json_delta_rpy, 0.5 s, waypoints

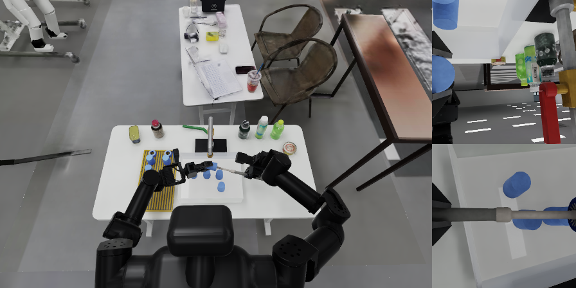R 457 -210 121, 6 31 -95, 98 -18 0, 15. L 491 -13 154, 34 -93 -15, -3 -17 98, 37. Camera -7 -29 1252, 49 -1 -87, -1 -100 1

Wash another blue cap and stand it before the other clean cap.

{"right": {"position": {"x": -8.1, "y": -39.9, "z": -6.7}, "rotation": {"roll": 0.0, "pitch": -0.1, "yaw": 0.3}, "grip": 0.00}, "left": {"grip": 0.20}}
